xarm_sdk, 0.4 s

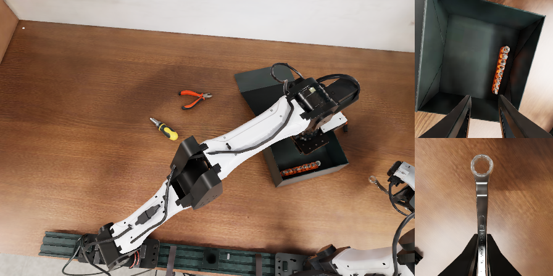R 192 -455 87, 13 16 -98, 76 -65 -1, 9. L 305 -195 141, 9 -26 -96, -84 -53 7, 32. Camera 8 32 803, 39 3 -92, 10 -100 1
right.set_servo_cartesian([192.1, -455.4, 86.8, -179.7, -12.2, 49.6])
right.set_gripper_position(79)
left.set_servo_cartesian([305.0, -194.8, 141.1, 176.1, -15.8, -56.5])
left.set_gripper_position(289)

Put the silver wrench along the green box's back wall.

right.set_servo_cartesian([248.2, -444.2, 125.1, -182.8, -12.6, 61.0])
right.set_gripper_position(0)
left.set_servo_cartesian([334.4, -164.8, 164.7, 176.4, -16.4, -42.8])
left.set_gripper_position(351)
